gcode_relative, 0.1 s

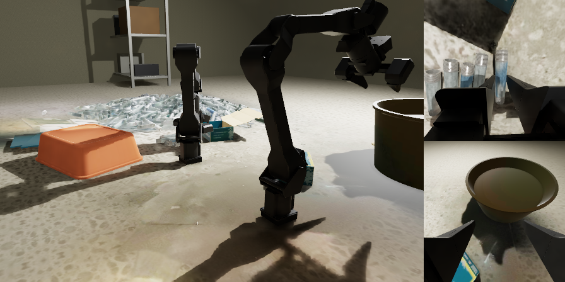R 351 -222 289, 76 1 -65, 2 -100 0, 86. L 92 386 17, 0 1 -100, 24 -97 -1, 18. Camera -483 -732 389, 49 82 -28, 86 -51 0

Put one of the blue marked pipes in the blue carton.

T2 G91 G1 X1.9 Y0.4 Z18.5 A-0.3 B0.0 C-0.4 S5.5
